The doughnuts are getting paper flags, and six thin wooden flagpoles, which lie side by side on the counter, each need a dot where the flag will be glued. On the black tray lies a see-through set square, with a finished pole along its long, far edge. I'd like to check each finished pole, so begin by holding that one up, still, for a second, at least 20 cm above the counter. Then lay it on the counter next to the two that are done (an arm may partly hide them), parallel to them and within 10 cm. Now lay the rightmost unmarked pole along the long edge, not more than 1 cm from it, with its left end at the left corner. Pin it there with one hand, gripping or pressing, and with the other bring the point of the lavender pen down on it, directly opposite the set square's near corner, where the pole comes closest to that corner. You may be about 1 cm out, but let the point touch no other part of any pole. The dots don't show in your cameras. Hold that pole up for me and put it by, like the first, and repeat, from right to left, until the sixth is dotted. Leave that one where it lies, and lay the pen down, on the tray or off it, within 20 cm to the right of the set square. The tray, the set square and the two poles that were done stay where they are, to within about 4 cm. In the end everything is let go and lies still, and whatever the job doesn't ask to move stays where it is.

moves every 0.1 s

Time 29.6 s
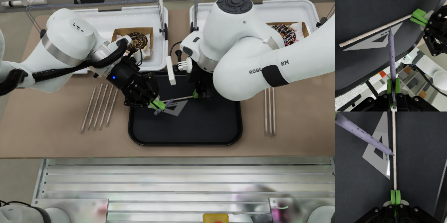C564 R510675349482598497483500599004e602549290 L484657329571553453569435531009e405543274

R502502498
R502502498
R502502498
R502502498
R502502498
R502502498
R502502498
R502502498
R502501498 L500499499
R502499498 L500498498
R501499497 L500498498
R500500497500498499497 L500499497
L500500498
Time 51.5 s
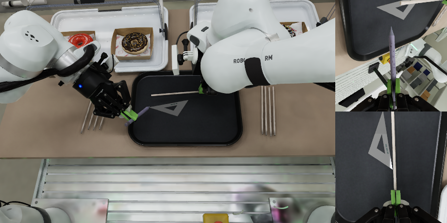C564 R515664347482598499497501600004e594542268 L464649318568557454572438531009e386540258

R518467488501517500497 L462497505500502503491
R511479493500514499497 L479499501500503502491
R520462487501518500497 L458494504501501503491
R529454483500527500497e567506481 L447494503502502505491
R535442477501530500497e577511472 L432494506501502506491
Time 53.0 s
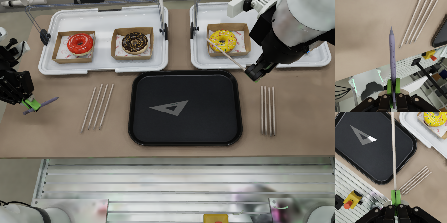C564 R540621330489598514576500565004e646551251 L396648328549574454587455520009e381541255

R501497500 L500497498
R501498500 L500497498
L500497498
L500498499
hold
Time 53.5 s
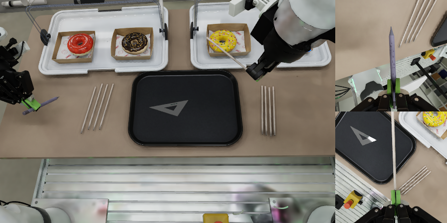C564 R541621330488598514576500565004e647551251 L396648327550574454587454521009e381541255

hold
hold
hold
hold
hold
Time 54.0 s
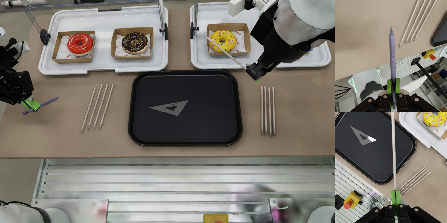C564 R541621330489598514576500565004e647552251 L396648327550574454587454521009e381541255

hold
hold
hold
hold
hold
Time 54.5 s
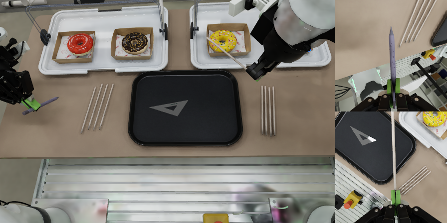C564 R541621330489598514576500565004e647552251 L396648327550574454587454521009e381541255

hold
hold
R505513495499509500497
R511525491499517500497
R516539486500523500497e511507491
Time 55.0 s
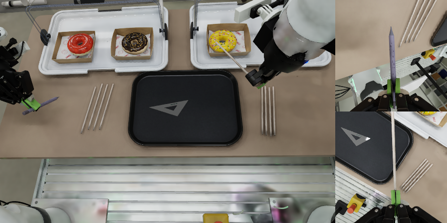C564 R544628327492599514587500549004e647552249 L396648327550574454587454521009e381541255

R518543485500528500497e512508492
R517545483499529500497
R516544486500529500497
R515546489500529499497e495497496
R512549490500529499497e493495507
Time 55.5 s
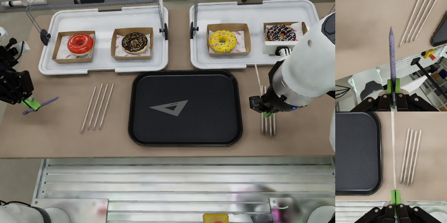C564 R553652319501599514600500496004e648553245 L396648327550574454587454521009e381541255

R505547494499517500497
R503545497500505500497
R503536501
R501528501e488493514
R500518501e494497514
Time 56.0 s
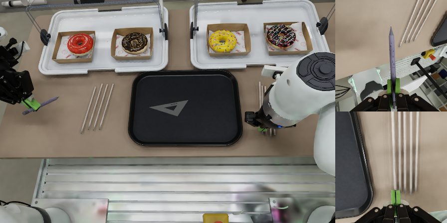C564 R555670318502599514599500486004e640548251 L396648327550574454587454521009e381541255

R499514500
R500510500
R500509501
R501505501500500501514
R501502501500500501511
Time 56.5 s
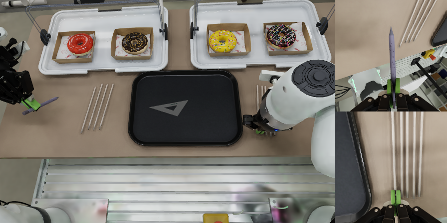C564 R554674318502599514599500486009e638547255 L396648327550574454587454521009e381541255

R501500501500500500510
hold
hold
hold
hold
R499485500
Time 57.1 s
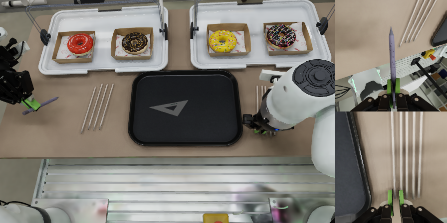C564 R554674318502599514599500486014e638547255 L396648327550574454587454521009e381541255

R497470500
R478463500
R459468499
R439486500500501499500e455481538
R434498503e438480537
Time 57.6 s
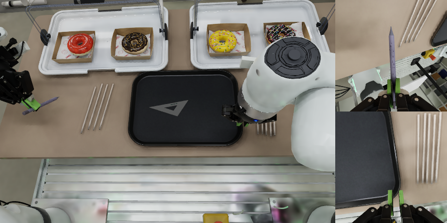C564 R536660318502599515599500485014e632545260 L396648327550574454587454521009e381541255

R435505504
R435503504501500500500
R434501503
R434502503
R435502505
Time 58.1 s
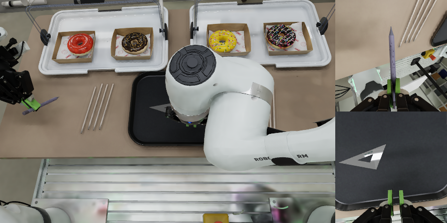C564 R501662320502599516599500486014e595541265 L396648327550574454587454521009e381541255

R435502505500501500500
R434502503
R434502503
R434501503500500499500
R435500504e438534478
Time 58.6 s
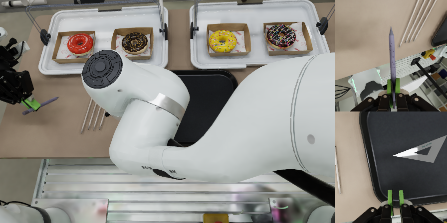C564 R467664321502599516599500485014e562551259 L396648327550574454587454521009e381541255

R435500504e441539480
R432500503501500500500
R445501504
R455499506
R468497502
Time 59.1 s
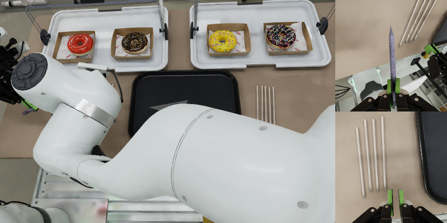C564 R438665323503598517599500485014e540570256 L396648327550574454587454521009e381541255

R476498500
R489499501
R496498501
R500498500
hold
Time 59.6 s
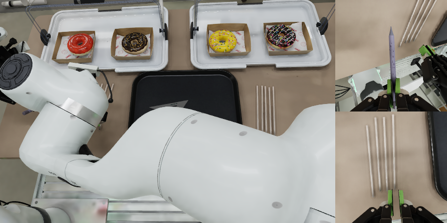C564 R434665323503599517599500485014e536575257 L396648327550574454587454521009e381541255

hold
hold
hold
hold
hold
R501511503
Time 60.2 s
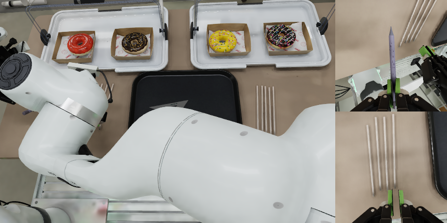C564 R434665323503599517599500485014e536575257 L396648327550574454587454521009e381541255

R501522505
R500526505
R498520503
R499510500
R499508501
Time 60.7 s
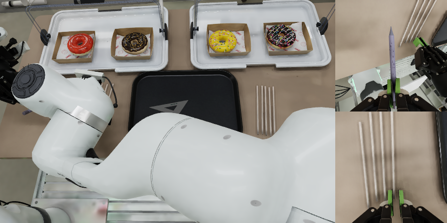C564 R434674325503598517599500484014e534578258 L396648327550574454587454521009e381541255

R499507501
R498505500
R499502500e498503496
R499502500
R499501500501500500486
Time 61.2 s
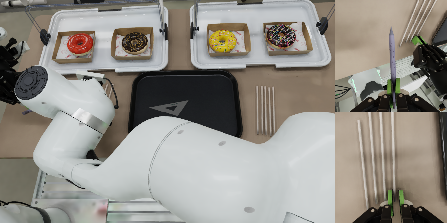C564 R434676325503598517599500484013e534579257 L396648327550574454587454521009e381541255

R499501500501501500486
R500500501500501500488
hold
hold
hold
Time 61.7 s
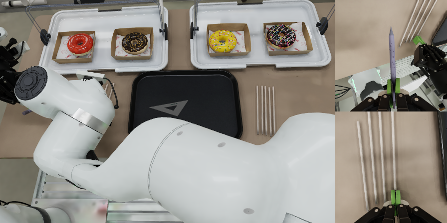C564 R434676325503598517599500484004e534578257 L396648327550574454587454521009e381541255

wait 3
R502486500500499500497
R504471501500498500497
R518465506500485500497
R531472509500473499497
R542489513500470500497
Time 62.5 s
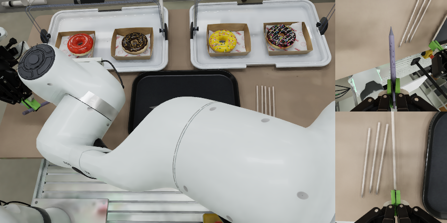C564 R442664328499599517599499511004e542567257 L396648327550574454587454521009e381541255

R542496512500470501497
R542500512500470501497e533470503
R542501512500469501497e532474505
R541500511500470501497
R541500511500470501497
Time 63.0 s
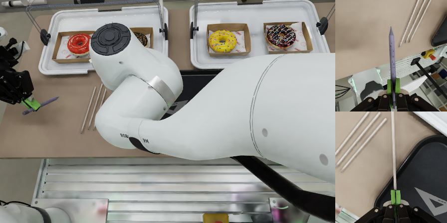C564 R463663334490599514577499564004e559553260 L396648327550574454587454521009e381541255

R542499512500470500497
R541500512500470500497
R540501511500470501497 L515500498500500498491
R540501511499470501497 L531501496499499496491
R540500510499470501497 L549502495498498495491
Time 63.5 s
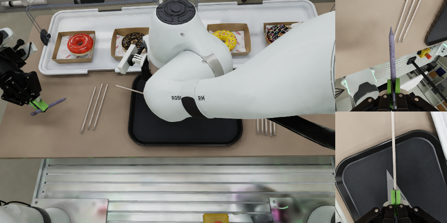C564 R485663341484599505530499595004e574546266 L405648326553571453585451522009e381541254

R540499511499470501497 L555503495498498495491
R540501510499470501497 L560502494498498494491
R541502511500470500497 L561502494499497494491
R538510510500480500497 L561503494499497494491
R536518509500491500497 L562502494498498494491
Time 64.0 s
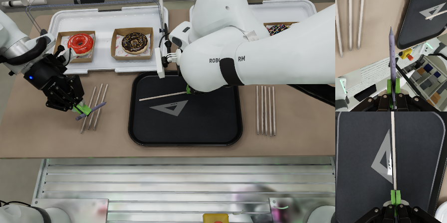C564 R506666347484599497484500599004e583544269 L437648322562563453578443527009e381541254

R523523505500497501497 L561503495498498494491
R509522502 L561503496498497494491
R499516499 L561504496498497493491
R499512500e485504497 L561504497498498493491
R499505499e492502497 L555509509499499496491
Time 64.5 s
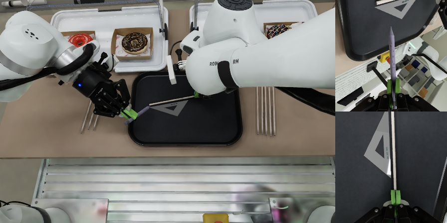C564 R511674348483598497483500599004e579545270 L469650319570553453570436532009e389541261

R499503499 L550511520
R501502500 L535512523
R501501501 L523512518
R500501499 L510509511
L507507507
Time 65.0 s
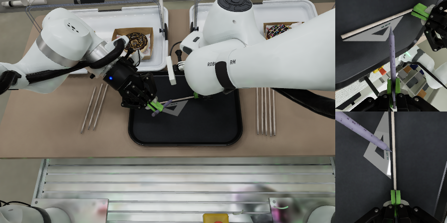C564 R511675349483598497483500599004e578545269 L483655327571553453570436532009e402542272

L504505503
L502503502
hold
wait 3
L500503501
L500506502
